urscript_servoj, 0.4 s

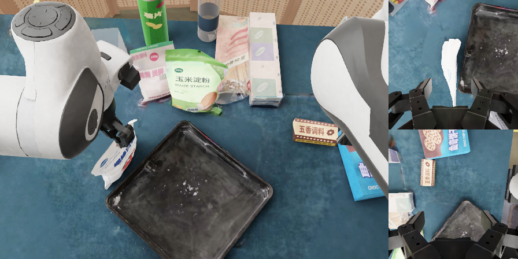R joints 1 -40 0 -154 0 113 45, 328 -245 304, -1 1 -100, -100 -1 1, 85. L joints 6 -37 -22 -165 -17 130 -17, 316 172 210, 2 1 -100, -49 -87 -1, 60. Camera 41 -11 853, 41 2 -91, 5 -100 0
servoj([0.0176, -0.7028, -0.0086, -2.6900, 0.0019, 1.9733, 0.7865]) # right
rq_move(0) # right
servoj([0.1012, -0.6450, -0.3851, -2.8812, -0.2915, 2.2718, -0.3041]) # left
rq_move(74) # left

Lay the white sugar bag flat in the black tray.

servoj([0.1122, -0.4553, -0.4311, -2.9342, -0.3091, 2.4916, -0.3084]) # left
rq_move(128) # left
